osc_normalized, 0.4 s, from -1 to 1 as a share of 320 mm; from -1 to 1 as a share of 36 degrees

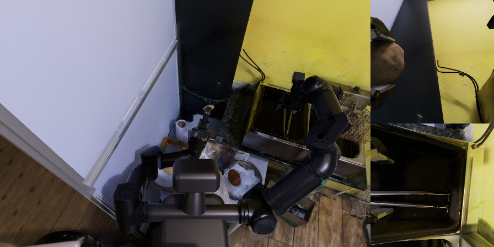R 512 -470 507, 29 -13 -95, -28 -96 4, 78. L 581 -96 431, 72 -29 63, 64 -7 -76, 72. Camera -170 27 1415, 55 0 -84, 1 -100 0

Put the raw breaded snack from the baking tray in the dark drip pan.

[0.000, 0.000, 0.000, 0.000, 0.000, 0.000, -0.47, -0.114, -0.149, 0.201, 0.671, -0.834, -0.151, -0.26]
